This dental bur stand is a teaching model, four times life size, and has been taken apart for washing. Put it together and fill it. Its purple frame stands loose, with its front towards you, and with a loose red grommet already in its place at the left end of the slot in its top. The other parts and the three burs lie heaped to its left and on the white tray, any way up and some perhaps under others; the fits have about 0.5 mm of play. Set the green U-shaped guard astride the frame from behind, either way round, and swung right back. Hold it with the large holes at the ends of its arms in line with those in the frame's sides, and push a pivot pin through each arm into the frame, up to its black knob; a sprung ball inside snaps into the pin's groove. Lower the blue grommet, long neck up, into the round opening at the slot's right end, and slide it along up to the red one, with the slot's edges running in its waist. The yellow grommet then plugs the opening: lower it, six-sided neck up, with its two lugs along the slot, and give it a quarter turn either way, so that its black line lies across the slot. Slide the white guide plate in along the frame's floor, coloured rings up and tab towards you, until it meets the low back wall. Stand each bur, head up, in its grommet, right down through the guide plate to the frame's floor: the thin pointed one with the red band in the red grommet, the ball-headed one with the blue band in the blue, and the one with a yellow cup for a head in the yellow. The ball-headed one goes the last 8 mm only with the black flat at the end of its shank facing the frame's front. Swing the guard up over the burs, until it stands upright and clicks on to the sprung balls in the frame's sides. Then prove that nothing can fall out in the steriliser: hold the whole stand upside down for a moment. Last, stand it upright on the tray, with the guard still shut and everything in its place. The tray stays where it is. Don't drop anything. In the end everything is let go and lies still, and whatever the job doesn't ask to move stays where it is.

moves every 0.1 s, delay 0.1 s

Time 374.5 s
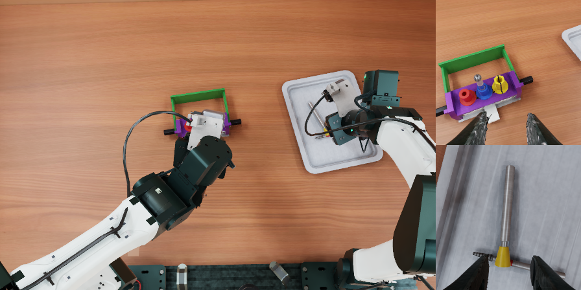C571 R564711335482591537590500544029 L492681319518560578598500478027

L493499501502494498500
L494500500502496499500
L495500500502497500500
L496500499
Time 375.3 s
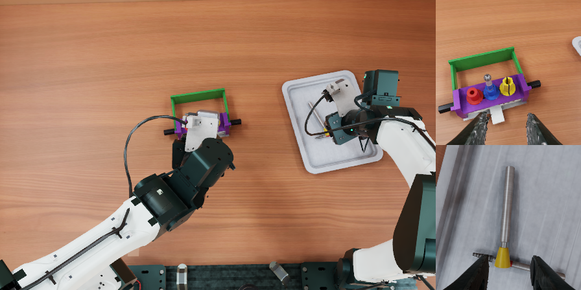C571 R564711336482591537590500545029 L490681319513558580599499485027

L500498500
hold
hold
hold
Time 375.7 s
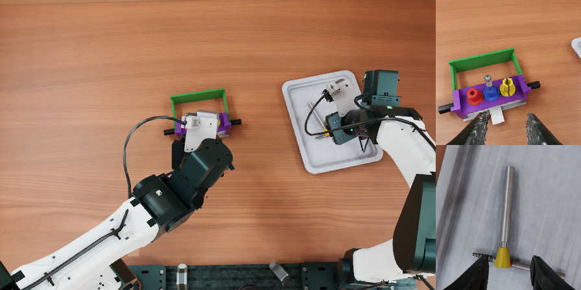C571 R564711336482591537590500545029 L490681319513558581599499485027

hold
R496506501500503499500
R492512502500506499500
R492518499499507499500
R491523493496506500500
R494522488494504500500
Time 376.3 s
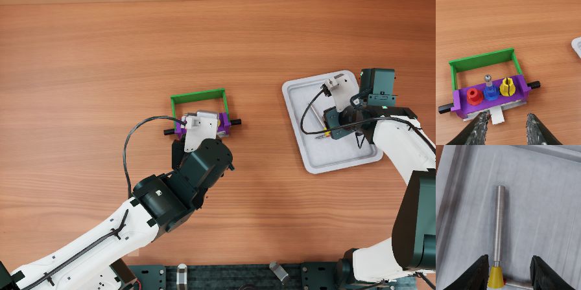C571 R563712340484589543591497540029 L490681319513558581599499485027

R495521489494503500500
R495519490495502499500
R494520491495501499500
R495517489495501499500
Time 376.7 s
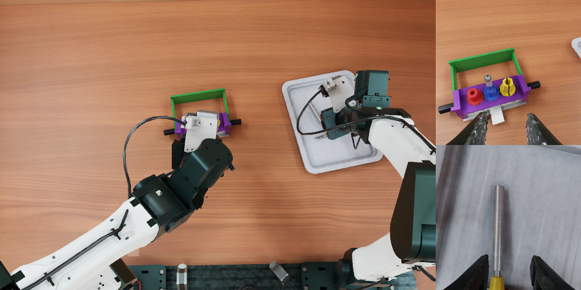C571 R563715341485589542592497539029 L490681319513558581599499485027

R495517489495501500500
R495517490496501500500
R494519490496500500500
R494517488495500500500
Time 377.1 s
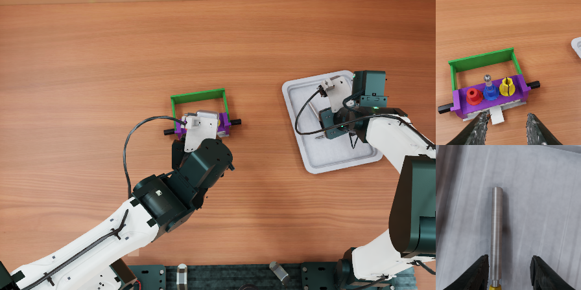C571 R563717342485589542592497538029 L490681319513558581599499484027

R494515486495500500500
R494512487495500500500
R494511487496500500500
R494511487496500500500
R494511487496500500500
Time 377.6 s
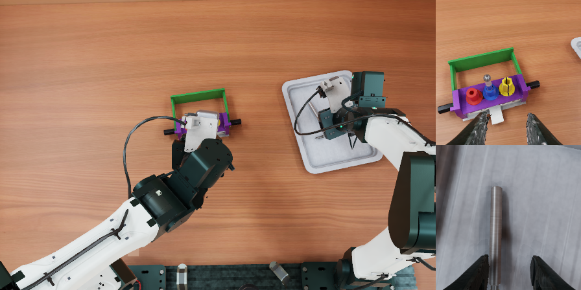C571 R562719342485590541592498538029 L490681319514558581599499484027

R496508490496500499500
R499504494
R500503496
R501503497
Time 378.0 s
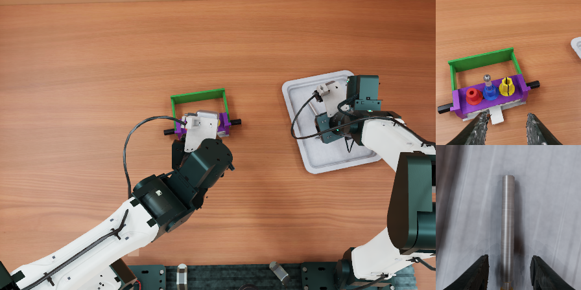C571 R561720340485591539592498539029 L490681319514558581599499484027

R500502497
hold
hold
hold
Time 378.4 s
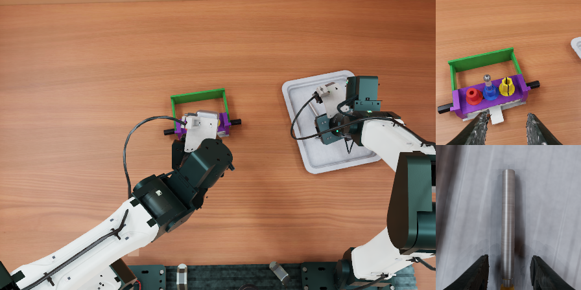C571 R561721339486591538592498538029 L490681319514558581599499484027

hold
R500500500500500500471
R500500500500500500471
R500500500500500500491
R500500500500500500493
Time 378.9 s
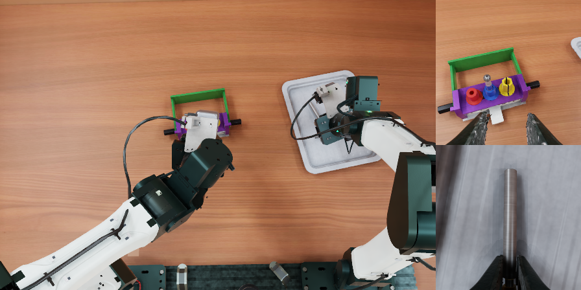C571 R561721339486591538592498539008 L490681319514558581599499484027

R500500500500500500493
R500500500500500500493
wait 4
R500496500
R500492499
R497480501499502502493
R494468503499503504493
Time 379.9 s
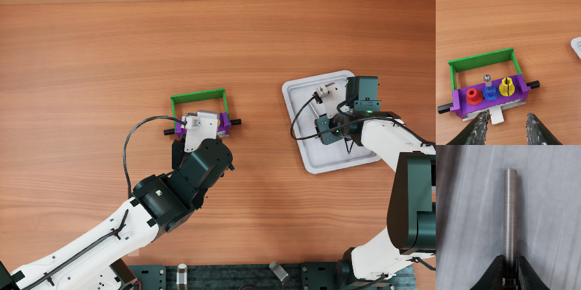C571 R561721338486592537592499538008 L490681319514558581599499484027

R479465512497510513493
R465464523497517522493
R452463530494524529493
R446468526487528534493
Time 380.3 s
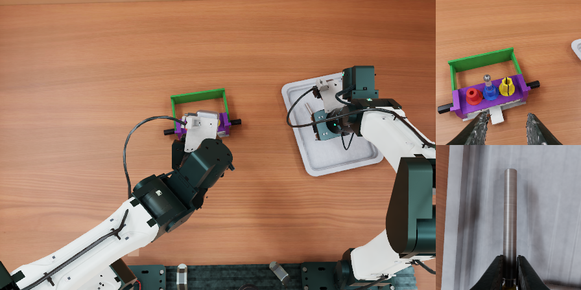C571 R555715337479593529595513528008 L490681319514558581599499484027

R443472520481529535493
R442470518478530535493
R442466516475530533493
R442464513473530532493
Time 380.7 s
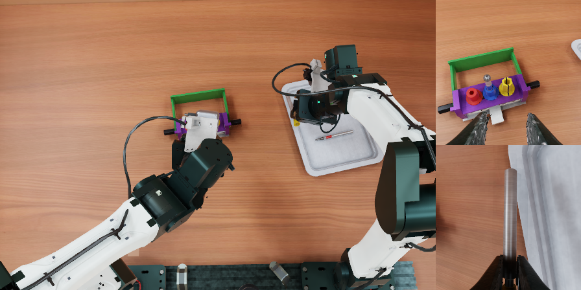C571 R538709341459590516590543495008 L490681319514558581599499484027

R443464511470530530493
R444463508467529528493
R446462506465527525493
R448461504463526524493
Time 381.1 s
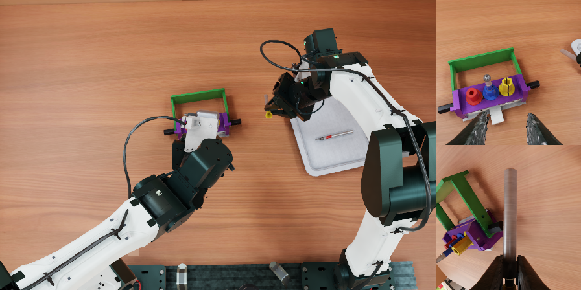C571 R522702341440580502571553453008 L490681319514558581599499484027

R449460502461524522493
R451460500460523520493
R453460499459521517493
R455460498459520515493
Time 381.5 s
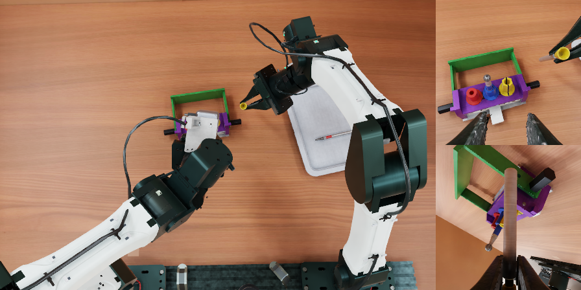C571 R507694340427567487547536420008 L490681319514558581599499484027

R461465499464517513493
R466470498468514511493
R474483499478509509493
R479494501487506507493
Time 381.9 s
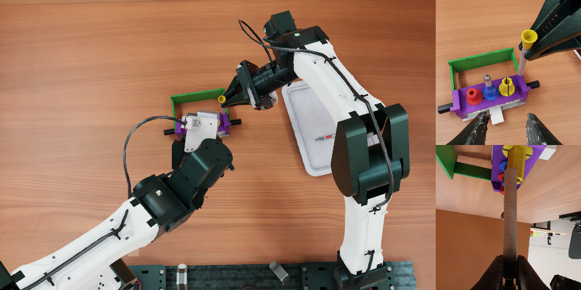C571 R496688338419554477531507405008 L490681319514558581599499484027

R487496502494503506493
R493496501496502504493
R497497500497501503493
R497497501498500503493
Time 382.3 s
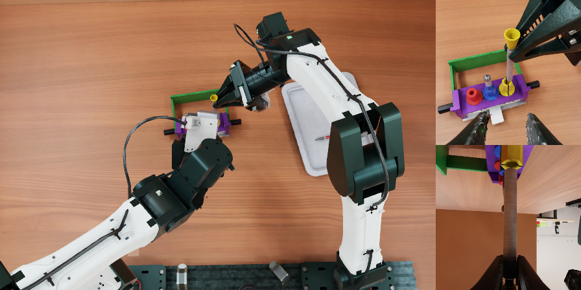C571 R492687338417551477527500404008 L490681319514558581599499484027

R497497501499500504493
R497496501500500504493
R498496501500500503493
R499497500
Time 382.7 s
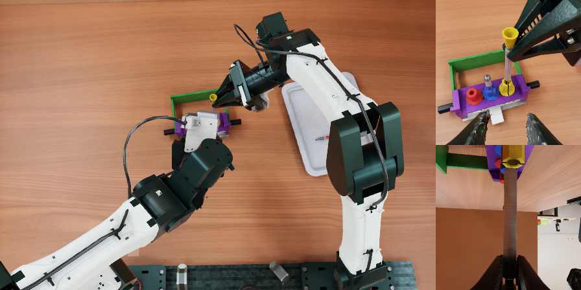C571 R492687338416549477527500404008 L490681319514558581599499484027

R500498500
hold
hold
hold
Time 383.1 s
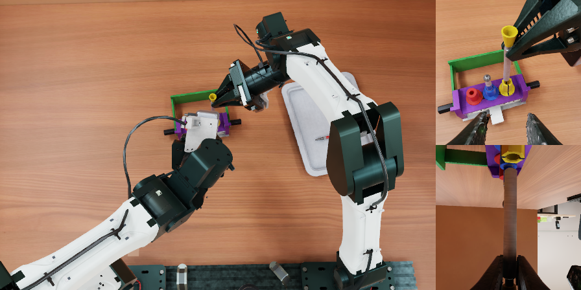C571 R491686338416548476527499404008 L490681319514558581599499484027

hold
R500502500501500498493
R500504499501500497493
R500504499501500497493
R500504499501500497493
R500503499
R500503499
R500503499
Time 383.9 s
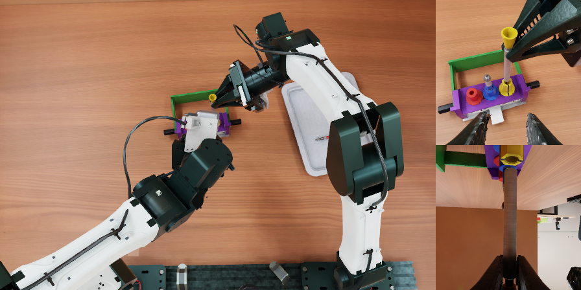C571 R491687337416549476527499404008 L490681319514558581599499484027

R500502500
hold
hold
hold
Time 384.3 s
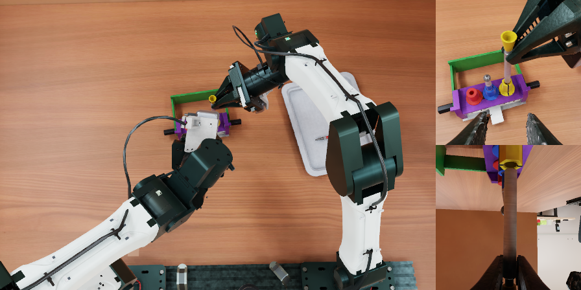C571 R491688337417550476527499404008 L490681319514558581599499484027

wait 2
R500498500
R500499500
R499500500500500500493
R499501500
hold
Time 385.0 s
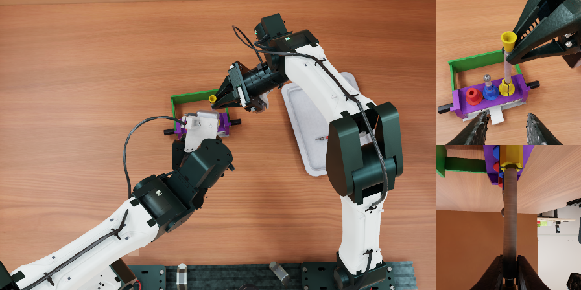C571 R491688337417551476527499404008 L490681319514558581599499484027

R500502500499500500493
R501503500
R501504500
R501505500498500499493
R501506500
R501507500
R500507501
R500507500
R501507500
R501507500
R501507500
R500507500
R500506500
R501505500
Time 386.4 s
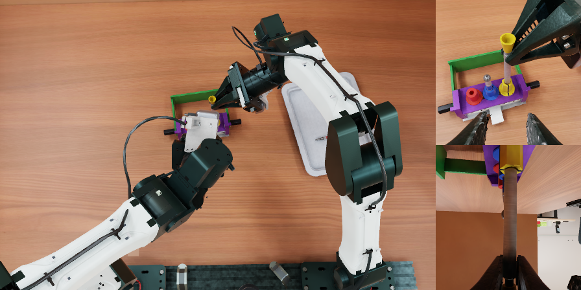C571 R491689337417551476527498404008 L490681319514558581599499484027

R500502500
hold
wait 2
R502501501501501501493
R504502501502501501493
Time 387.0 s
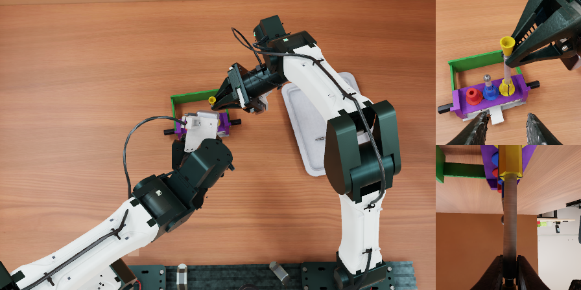C571 R491690337417551476527498404008 L490681319514558581599499484027

R504507499
R504508499
R503510500
R503512500
